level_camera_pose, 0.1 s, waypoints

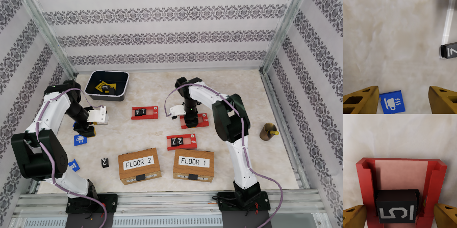R 65 865 549, 1 100 -1, -15 1 99, 62. L -354 759 444, 20 98 2, 8 0 -100, 46. Camera 893, -2 83 56, 100 3 0
R516716387501600499485501599062 L412690361520598502508500400046

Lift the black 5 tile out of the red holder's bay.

R516716387500600499485501599059 L412690361519598501507500400046
